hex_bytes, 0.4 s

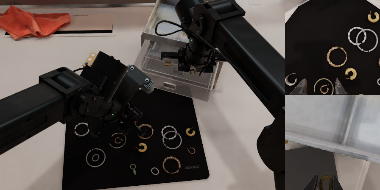R 129 592 488, 3 95 32, 100 0 -9, 13. L -38 602 357, 35 87 35, 69 1 -72, 33. Camera 713, 0 83 56, 100 1 0

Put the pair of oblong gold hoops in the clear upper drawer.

7FD7CD92B8048007FFEE967F93A9267487569379B0
